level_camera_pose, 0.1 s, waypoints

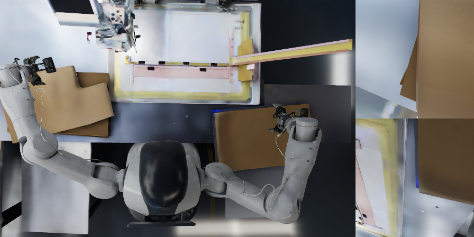R 521 1219 7, -13 96 25, 9 27 -96, 121. L -625 1263 231, -2 95 30, 23 29 -93, 121. Camera 1421, 4 100 0, 100 -4 0
R630805252487596525509527404121 L344816308498595530523529407121

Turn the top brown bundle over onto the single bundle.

L343817308498596529523529407081
